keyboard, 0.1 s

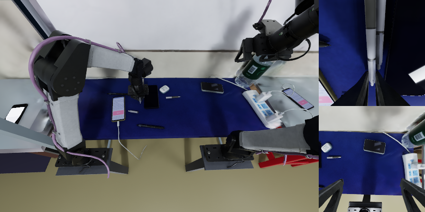R 337 261 372, -3 90 44, 100 1 6, 90. L -104 544 389, 0 100 0, 100 0 9, 10. Camera 563, 1 85 53, 100 -1 0

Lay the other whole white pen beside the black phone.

L> d2 x10
